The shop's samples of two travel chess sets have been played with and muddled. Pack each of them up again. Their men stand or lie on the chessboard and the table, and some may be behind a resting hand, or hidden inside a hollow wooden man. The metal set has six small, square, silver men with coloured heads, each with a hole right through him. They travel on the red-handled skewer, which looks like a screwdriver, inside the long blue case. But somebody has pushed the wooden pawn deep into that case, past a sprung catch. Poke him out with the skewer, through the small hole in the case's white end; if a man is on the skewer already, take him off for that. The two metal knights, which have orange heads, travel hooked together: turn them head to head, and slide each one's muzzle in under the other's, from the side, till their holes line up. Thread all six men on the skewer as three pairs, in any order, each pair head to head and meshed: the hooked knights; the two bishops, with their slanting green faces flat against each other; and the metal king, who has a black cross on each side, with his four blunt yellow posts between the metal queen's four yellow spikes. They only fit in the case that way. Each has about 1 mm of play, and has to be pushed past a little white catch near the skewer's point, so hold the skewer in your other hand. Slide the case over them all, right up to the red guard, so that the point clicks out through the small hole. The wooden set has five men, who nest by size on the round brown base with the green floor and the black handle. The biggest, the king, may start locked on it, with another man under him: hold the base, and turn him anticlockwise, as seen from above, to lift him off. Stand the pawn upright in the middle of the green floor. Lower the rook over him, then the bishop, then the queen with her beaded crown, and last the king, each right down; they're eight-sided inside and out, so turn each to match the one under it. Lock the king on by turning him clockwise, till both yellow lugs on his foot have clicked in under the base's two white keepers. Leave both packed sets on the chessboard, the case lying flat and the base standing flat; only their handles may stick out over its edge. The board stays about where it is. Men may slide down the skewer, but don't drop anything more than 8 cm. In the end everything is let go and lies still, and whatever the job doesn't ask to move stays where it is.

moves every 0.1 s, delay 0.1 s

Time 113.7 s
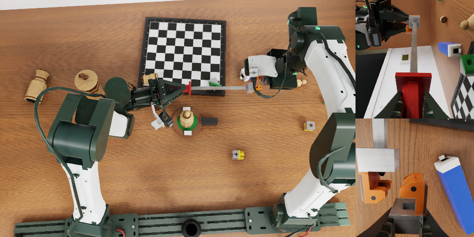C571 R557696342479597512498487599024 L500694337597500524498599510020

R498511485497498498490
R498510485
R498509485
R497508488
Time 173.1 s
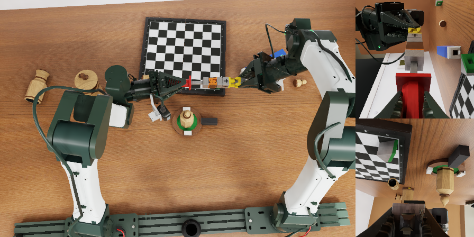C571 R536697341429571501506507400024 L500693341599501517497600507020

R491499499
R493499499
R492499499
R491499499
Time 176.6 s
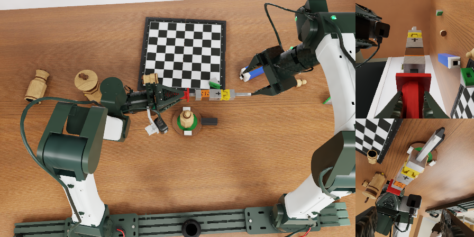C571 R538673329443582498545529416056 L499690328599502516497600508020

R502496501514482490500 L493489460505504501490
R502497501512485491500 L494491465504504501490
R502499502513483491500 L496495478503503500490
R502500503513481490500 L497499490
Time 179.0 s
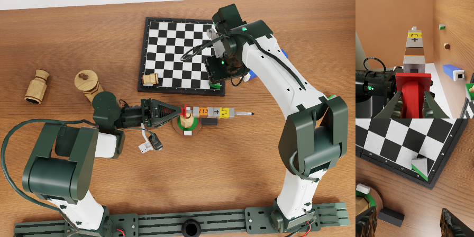C571 R523699347488598514593507535056 L497687317599502512497599513020

R501527512501495494500
R502528510500497495500
R503529505498498495500
R503528503498498495500
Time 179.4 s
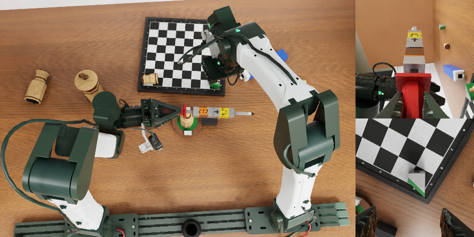C571 R522703350488598517592504538056 L497687317599502512497599513020

R504527502498498495500
R504526502498498495500
R504527501497498495500
R504527501497499495500
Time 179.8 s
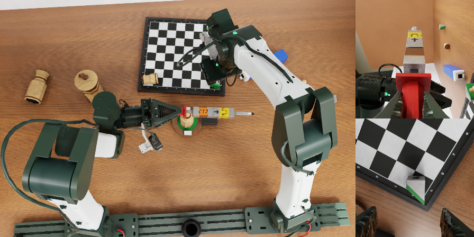C571 R522706351489598518592503539056 L497687317599502512497599513020

R504525500497499496500
R505522500497499496500
R505519499497499496500
R505518500497499496500
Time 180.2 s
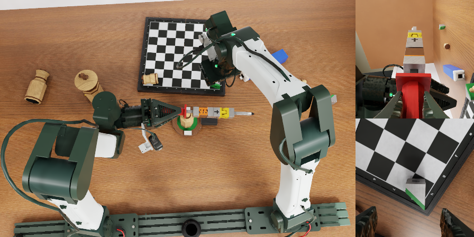C571 R522708351489598517592503540056 L497687317599502512497599513020

R505518500498499496500
R505517500498499496500
R505514499498500497500
R503508499
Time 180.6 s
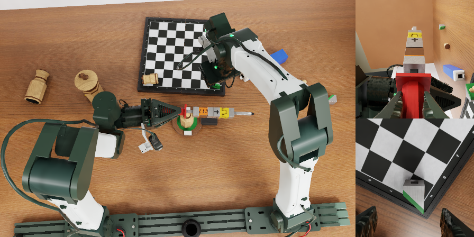C571 R522711351491598515591502541056 L497687317599502512497599513020

R502503500
hold
hold
hold
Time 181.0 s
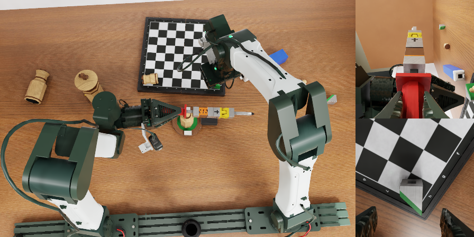C571 R523712351492599515591501540056 L497687317599502512497599513020

R499513503
R498525506500501499500
R499532504
R500531501498501498500
R499517500
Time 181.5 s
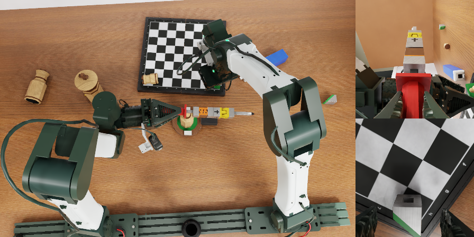C571 R522721353493599515591500540056 L497687317599502512497599513020

R499505500
R498499500
R498499500
R498499500
R498499500
R498499500
hold
R499499500500500501460
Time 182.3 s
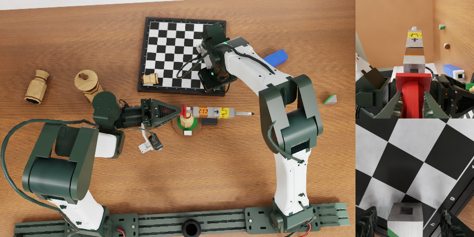C571 R522723353494599515591500540056 L497687317599502512497599513020

R499499501500500501460
R499499501500500500465
R500499501500500500477
R500499501500500500477
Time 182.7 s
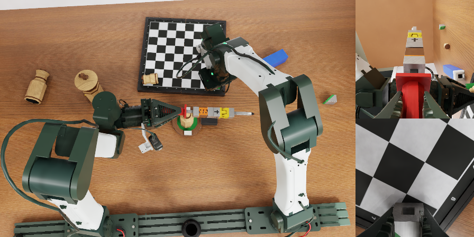C571 R522723353494599515592500540024 L497687317599502512497599513020

R500499501500500500477
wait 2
R498485506503500502490
R495471511506500503490
R494464513507500504490
R499453511508498503490
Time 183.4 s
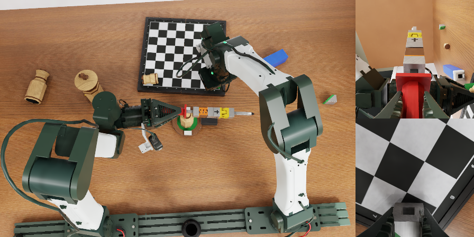C571 R522721354493599516592500540024 L497687317599502512497599513020

R504444506507496503490
R504447507508496503490
R512453503508488503490
R524463494505481501490
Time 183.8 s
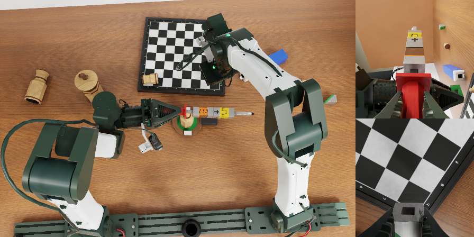C571 R523711354493598517590499544024 L497687317599502512497599513020

R531467490504475501490
R531470488504472501490
R528473488504469501490
R526475487505468501490
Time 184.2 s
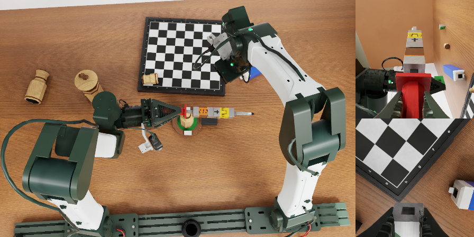C571 R534703352490598517578498562024 L497687317599502512497599513020

R525476488506467501490
R525476489506467502490
R525479490505467502490
R525482490505467502490
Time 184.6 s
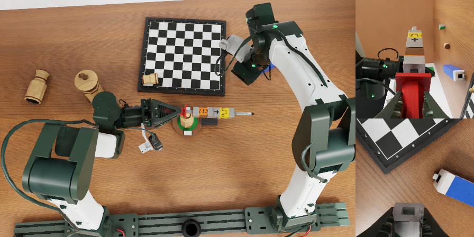C571 R543699349485598515558496581024 L497687317599502512497599513020

R523485491505468502490 L503504515499500500490
R521485492506469502490 L506508529498499500490
R514485495506475502490 L507508531
R514486495506476503490 L508511535497499500490
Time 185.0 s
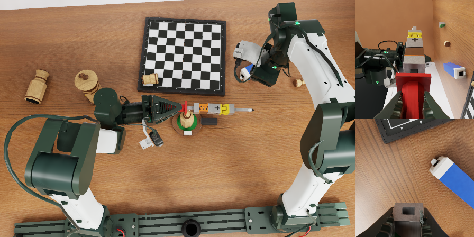C571 R552699347481598511535496594024 L498688322599502513497599513020

R516488494506475503490 L509512539496499500490
R515489495506479503490 L508511535496499500490
R513492494505479503490 L508511532496499499490
R510494492504480503490 L508510531496499499490
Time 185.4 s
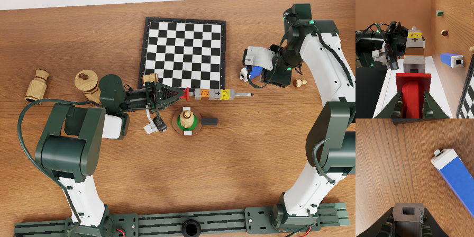C571 R557699346479597508516495599024 L499690333599502515496599512020

R509496492504481503490 L508511530495499499490
R507497493503484503490 L507509525495500499490
R498498492502488503490 L506507516495500500490
R491499492501492503490 L505506509496500500490
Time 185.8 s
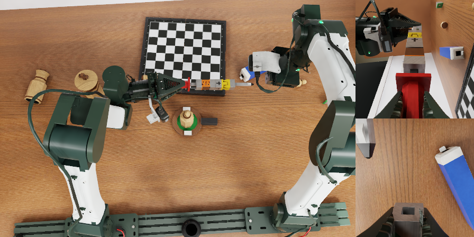C571 R560699345478597507501493600024 L500692340599502516497599510019

R487499492500494503490 L505505505
R486498492500496503490 L505504505
R485497493500496503490 L505504504
R486497493500497503490 L505504504
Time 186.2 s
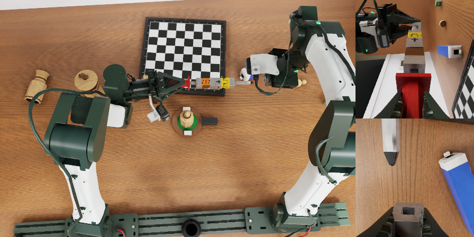C571 R558699344477597505498494600024 L500693341599502517496600509020

R486497493500498503490 L504503503
R488497493500498503490 L504502501
R491497494500499503490 L503500500
R494496495501500503490 L502500500
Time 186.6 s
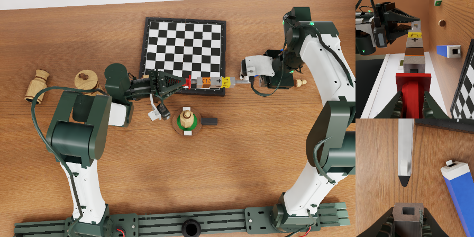C571 R555700343477597504495495600024 L501693341599502516497600508020

R494496495501500503490
R495496495501500503490
R495494496501500503490
R495493497502500503490
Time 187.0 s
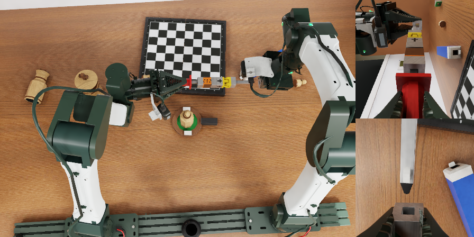C571 R555700342476597503496496600024 L501693342599502516497600508020

R496493498
R498496499
hold
hold
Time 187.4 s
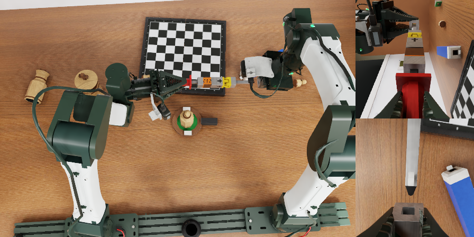C571 R554698342474596505496494600024 L501693342599502516497600508020

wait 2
R497501500
R494501501
R491501501
R490501501
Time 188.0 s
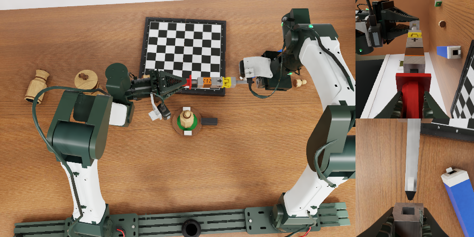C571 R552699342474596505495493600024 L501693342599502516497600508020

R494501501
R497501501
hold
hold
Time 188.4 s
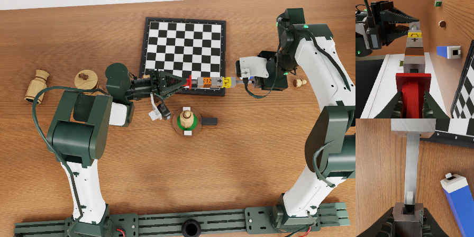C571 R551699342474596505496494600024 L501693342599502516497600508020

hold
hold
R496501501
R493500501
R487500500
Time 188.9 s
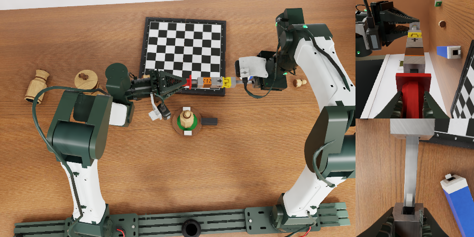C571 R549699342474596505496494600024 L501693342599502516497600508020

R483499501
R479499500
R473498500
R470497500
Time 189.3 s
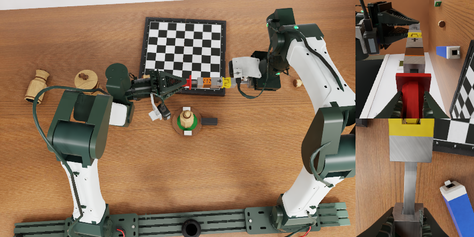C571 R544699342476597505495494600024 L501694342599502516497600507020

R476497501
R481497502 L500498500
R488497503 L500498500
R490497504 L500498501
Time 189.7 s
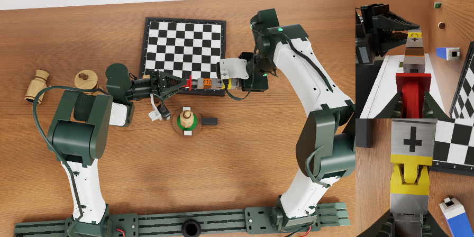C571 R538699341475597505495494600024 L501694341599502515497600507020

R489497504
R487497504 L500498501
R486497505
R486497505
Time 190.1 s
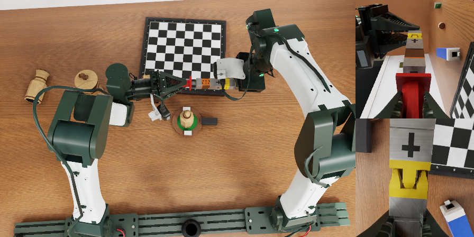C571 R536698341476597505497494600024 L501694341599502515497600508020

R486497505
R488497505
R490497504
R492498504
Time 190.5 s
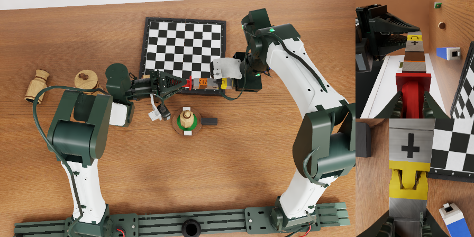C571 R534698341477597505497494600024 L501694341599502515497600508020

R492498504
R493498504
R493498504
R493498503
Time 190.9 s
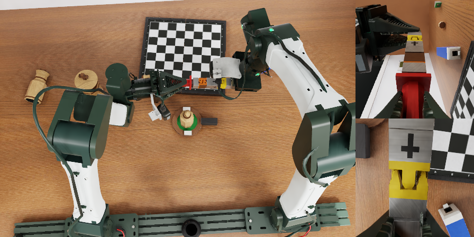C571 R534698341477597506497493600024 L501693342599502516497600508020

R495498501
R497499500
L500501498
L500501498
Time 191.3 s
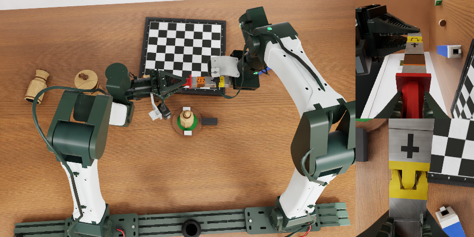C571 R533698342476597506496493600024 L501693342599502517497600508020

L500501498
L500501498
R499499500500500501540 L500501498
R499499500500500501540 L500501498
R500500500500500500531 L500500498
R505503500500501497500
R507503500500501496500
